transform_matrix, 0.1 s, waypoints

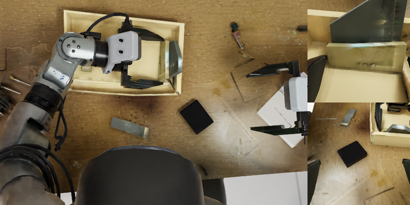R 189 -174 127, -7 87 -49, 100 7 -2, 82. L 271 -13 19, -3 -93 -37, -100 1 6, 81. Camera 126 11 844, 8 -2 -100, 2 -100 2
right matrix: -0.023 0.997 -0.073 0.189 0.491 0.075 0.868 -0.174 0.871 -0.016 -0.491 0.127; gripper: 0.082
left matrix: 0.056 -0.998 -0.031 0.271 -0.367 0.008 -0.930 -0.013 0.929 0.063 -0.366 0.019; gripper: 0.081

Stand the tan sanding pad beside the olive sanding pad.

right matrix: -0.028 0.997 -0.074 0.189 0.493 0.078 0.866 -0.175 0.869 -0.012 -0.494 0.126
left matrix: 0.059 -0.998 -0.020 0.271 -0.367 -0.003 -0.930 -0.003 0.928 0.063 -0.366 0.039; gripper: 0.082
